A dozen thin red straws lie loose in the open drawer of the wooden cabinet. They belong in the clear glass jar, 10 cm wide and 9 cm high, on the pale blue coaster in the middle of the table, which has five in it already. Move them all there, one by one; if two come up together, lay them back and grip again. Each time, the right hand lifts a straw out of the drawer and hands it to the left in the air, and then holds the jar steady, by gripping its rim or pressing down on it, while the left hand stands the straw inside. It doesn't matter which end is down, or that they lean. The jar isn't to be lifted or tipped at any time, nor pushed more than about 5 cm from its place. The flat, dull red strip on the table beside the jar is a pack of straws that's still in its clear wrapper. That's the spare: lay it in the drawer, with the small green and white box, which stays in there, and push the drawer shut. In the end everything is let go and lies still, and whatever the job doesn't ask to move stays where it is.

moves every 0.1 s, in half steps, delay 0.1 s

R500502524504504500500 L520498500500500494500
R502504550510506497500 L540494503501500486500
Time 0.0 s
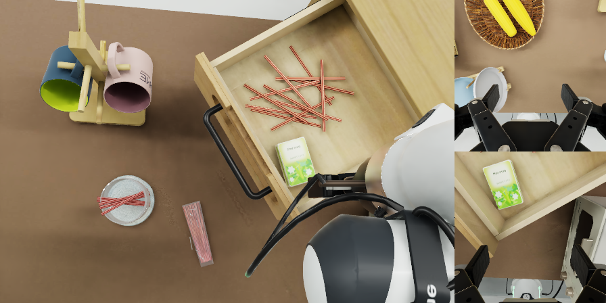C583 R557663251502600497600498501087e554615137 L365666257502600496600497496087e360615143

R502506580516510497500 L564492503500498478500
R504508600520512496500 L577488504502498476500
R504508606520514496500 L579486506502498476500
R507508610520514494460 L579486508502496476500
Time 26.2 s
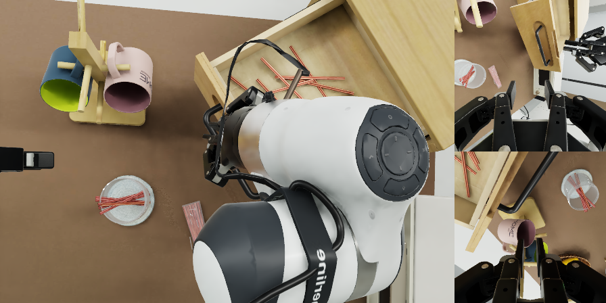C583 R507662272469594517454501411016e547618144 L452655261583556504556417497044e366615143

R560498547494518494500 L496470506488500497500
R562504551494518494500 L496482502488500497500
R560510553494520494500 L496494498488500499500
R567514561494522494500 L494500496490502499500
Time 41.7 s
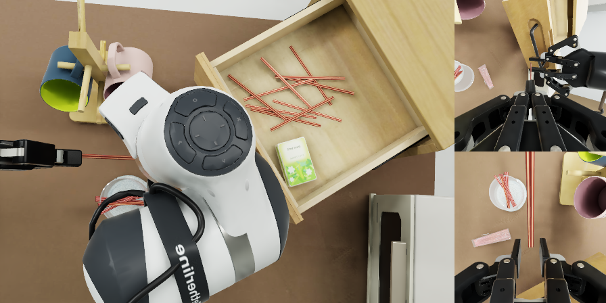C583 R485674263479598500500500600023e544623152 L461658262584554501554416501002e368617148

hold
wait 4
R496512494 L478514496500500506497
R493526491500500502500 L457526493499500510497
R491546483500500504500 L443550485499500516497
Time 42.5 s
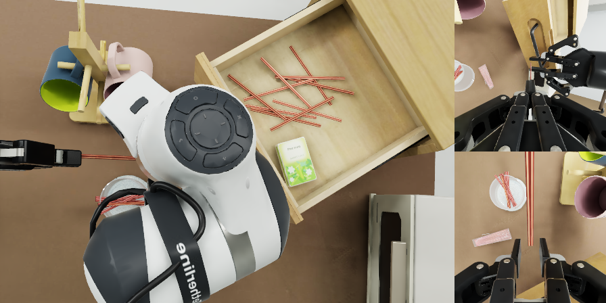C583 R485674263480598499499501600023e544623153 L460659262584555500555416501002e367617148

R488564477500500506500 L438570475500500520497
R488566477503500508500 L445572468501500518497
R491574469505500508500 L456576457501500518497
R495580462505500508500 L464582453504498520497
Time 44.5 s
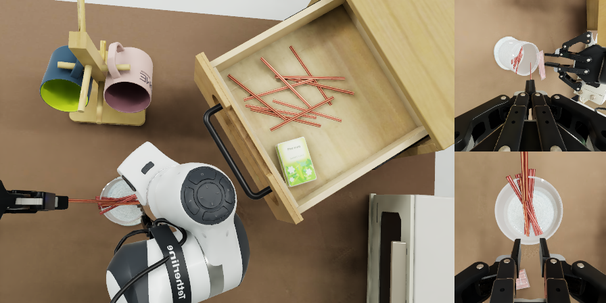C583 R477721247468595497500503600023e545619146 L447700246563577497578437502002e367615140

R507524491506498506500 L494502494508496505497
R507524491506500506500 L496504494508496505497
R506522494506500506500 L496504494508498503497
R506518496506500504500 L497502492506498504497
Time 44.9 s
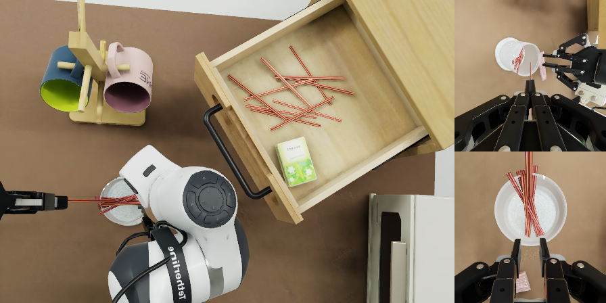C583 R477724247467594497500503600023e545619146 L447700246562578499578438501002e367614139

R506512496506498504500 L496500494
R506508498506498504500 L496500498
R506506498506498504500
R506506498506500504500
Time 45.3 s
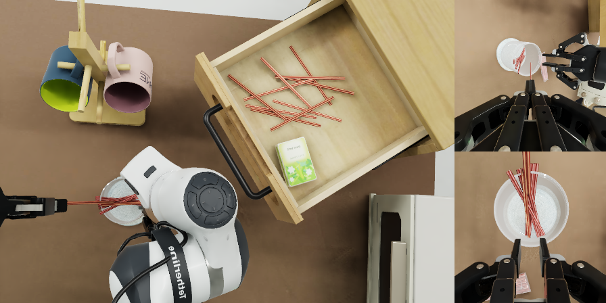C583 R477725246467594497499503600023e545619147 L446700245561579501579439500002e367614137

R506506498506500504500
R506506496
R506502494
R506498494
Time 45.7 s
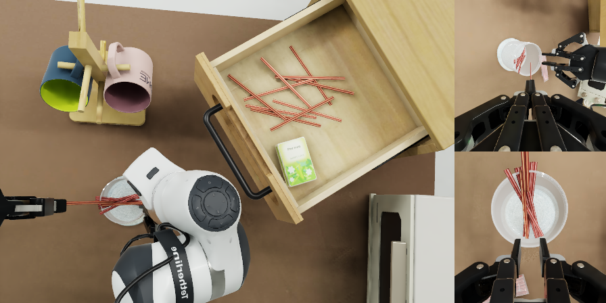C583 R477726247466594499499501600023e546619146 L446700245561579501579439501002e367614137

R504494496
R504492496
R502494498
hold
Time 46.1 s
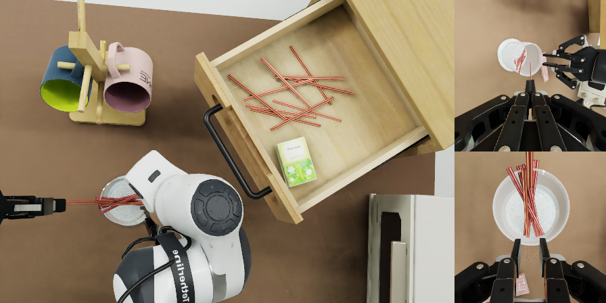C583 R478726246466594500499500600023e546619146 L446700245561579501579439501002e367614137

hold
hold
hold
L502498502
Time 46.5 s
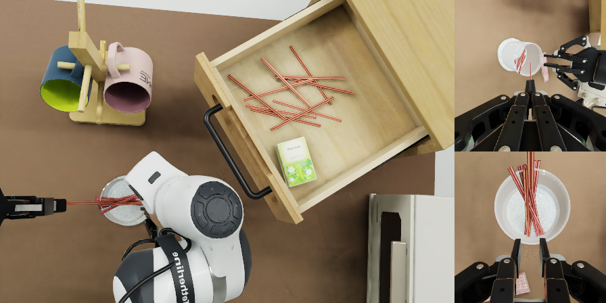C583 R478725246466594500499500600023e546618145 L446701245561579501579439501002e367614137

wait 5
R500510500
R500520498
R502528496 L510516499
R502534496 L520532498
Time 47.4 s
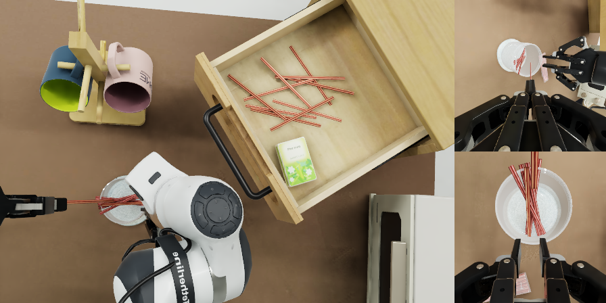C583 R478727245466594499499500600023e546619145 L446701245561579501579439501002e368614138

R500526500 L532556499
R500520500 L544576504
R500518500 L539568505
R500518498 L542572503
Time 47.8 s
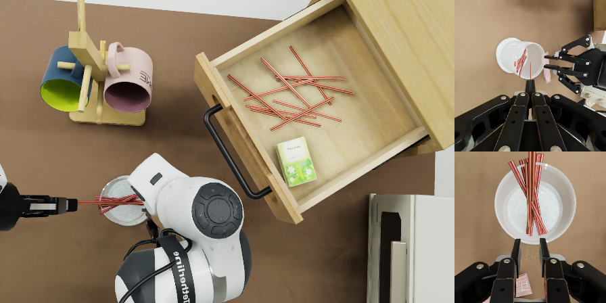C583 R479728245466594500500500600023e546619145 L451709245560580499580440500002e369615142

R500518498 L544572504
R500518498 L534550503502496496497
R500518498 L532542501502496496497
R500518498 L528536504502496496497
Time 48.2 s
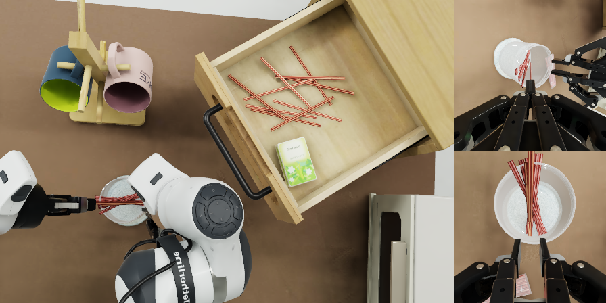C583 R479728245466594500500500600023e546619145 L456719245560580498580440500002e371618148

R500518498 L520520504502496496514
R500518498 L514510505502496496511
R500518498 L510500505502496496511
R500518498 L508496505504494496500
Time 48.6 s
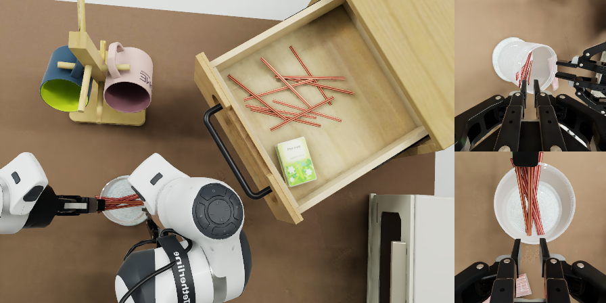C583 R479728245466594500500500600023e546619145 L457722245560580498580440500014e372619150

R500518496 L508494505504494496500
R500518496 L506496502
R500518496
R500518496 L496502496
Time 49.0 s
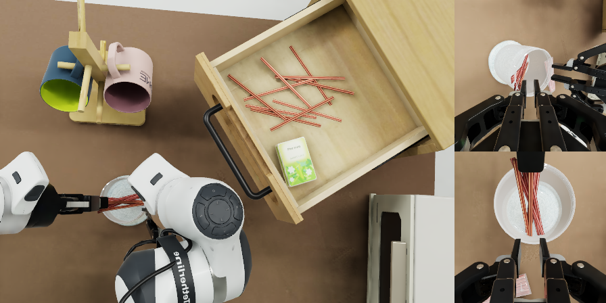C583 R479728246466594500500500600023e546619145 L459721246562579501579438501013e373619150

R500518496 L494504496
R500518496 L494502496
R500518496 L484482497
R500518496 L472462500
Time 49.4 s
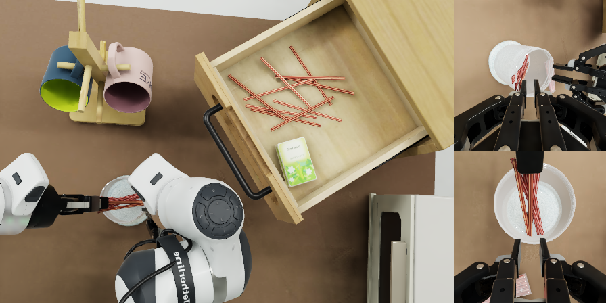C583 R479728246466594500500500600023e546619145 L459722246562579501579438501013e372619149

R502494498 L462430503500502494500
R506468500 L456406500497502490500
R518428505502496494500 L462386501497504484500
R529388510503492490500 L468376507497504482500
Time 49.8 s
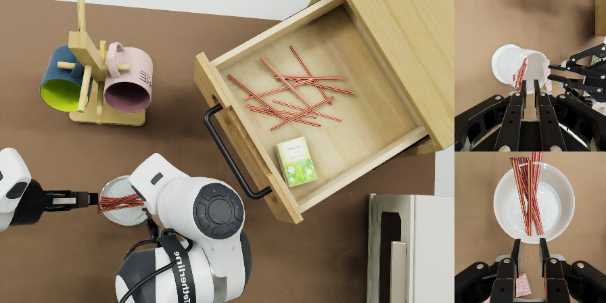C583 R479727246466594500500500600023e546618145 L454715248564577503577436501013e370617147

R543354515507488483500 L483372511497504482508
R556338520508486477500 L493374515497504482508
R566336521508484475500 L501376518497504482513
R568340523506486473500 L504378520496504480506
